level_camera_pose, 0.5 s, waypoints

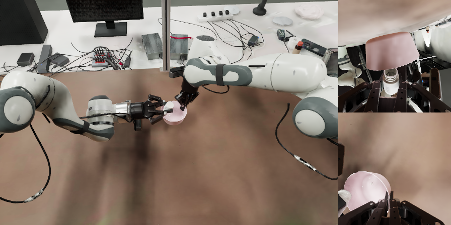R 66 855 726, -20 97 -14, 79 24 56, 4. L 3 799 680, 99 -8 8, -10 -24 96, 34. Camera 954, 0 78 63, 100 0 0
R516714432480597486579524556004 L501700420599492508490476596034

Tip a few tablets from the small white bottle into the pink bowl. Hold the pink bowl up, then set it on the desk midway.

R516714431480597486579524556000 L500699421599486509489479597000
